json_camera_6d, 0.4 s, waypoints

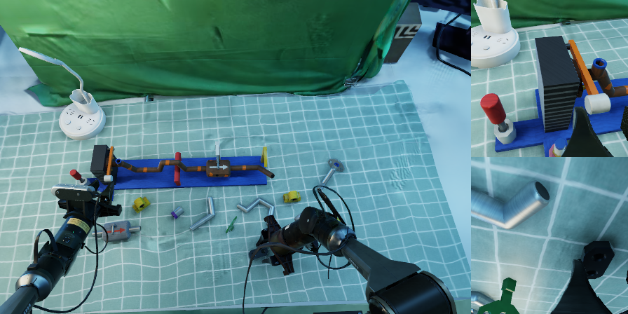R 75 248 853, -44 50 75, 30 87 -40, 39. L -336 74 829, 10 -59 80, 99 12 -3, 33. Camera 902, 2 -43 -90
{"right": {"position": [0.075, 0.248, 0.853], "rotation": [0.844, -0.051, 0.534, 0.302, 0.867, -0.395], "gripper": 0.039}, "left": {"position": [-0.336, 0.074, 0.829], "rotation": [0.078, -0.798, -0.597, 0.992, 0.122, -0.033], "gripper": 0.033}}

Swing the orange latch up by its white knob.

{"right": {"position": [0.082, 0.234, 0.835], "rotation": [0.843, -0.054, 0.534, 0.297, 0.875, -0.382], "gripper": 0.040}, "left": {"position": [-0.333, 0.059, 0.846], "rotation": [0.079, -0.799, -0.596, 0.992, 0.123, -0.033], "gripper": 0.033}}
